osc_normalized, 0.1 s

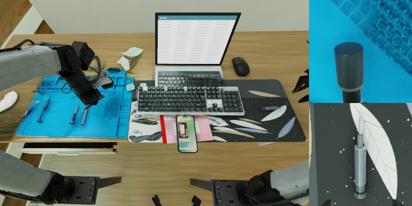R 314 -516 115, 0 0 -100, -99 -11 0, 37. L 311 251 52, -2 2 -100, -72 -70 1, 9. Camera 56 -5 551, 45 2 -89, 2 -100 -1

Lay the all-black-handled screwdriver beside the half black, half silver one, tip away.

[0.000, 0.000, 0.000, 0.000, 0.000, 0.000, 0.22, 0.008, 0.007, 0.001, 0.005, 0.007, -0.118, 1.00]
